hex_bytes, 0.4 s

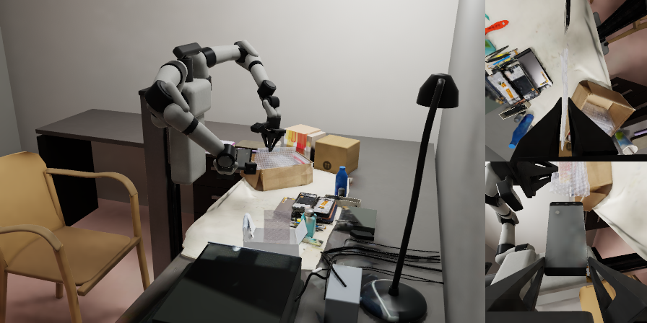R -56 609 1682, 3 12 99, -12 99 -12, 72. L 111 617 1841, -13 98 -12, -67 0 74, 10. Camera 846, 0 34 94, 100 0 0

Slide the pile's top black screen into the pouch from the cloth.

8197EF8128008017FDA68800800800800800800FFF
